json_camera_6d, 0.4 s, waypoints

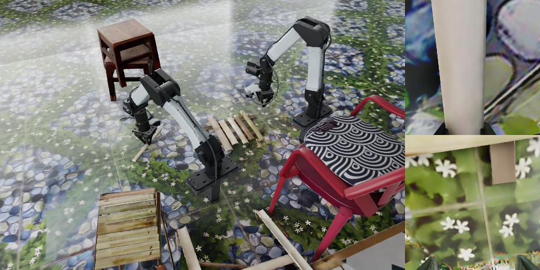R 307 -170 1502, 2 72 69, -24 -67 70, 46. L -268 35 1423, 6 76 65, 91 22 -35, 18. Camera 1049, -1 -72 -70
{"right": {"position": [0.307, -0.170, 1.502], "rotation": [-0.971, 0.182, -0.157, -0.239, -0.670, 0.703], "gripper": 0.046}, "left": {"position": [-0.268, 0.035, 1.423], "rotation": [0.407, -0.615, 0.675, 0.911, 0.224, -0.346], "gripper": 0.018}}

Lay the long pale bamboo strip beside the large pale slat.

{"right": {"position": [0.307, -0.170, 1.502], "rotation": [-0.971, 0.182, -0.157, -0.239, -0.670, 0.703], "gripper": 0.046}, "left": {"position": [-0.107, -0.017, 1.435], "rotation": [0.004, -0.678, 0.735, 1.000, -0.015, -0.019], "gripper": 0.013}}
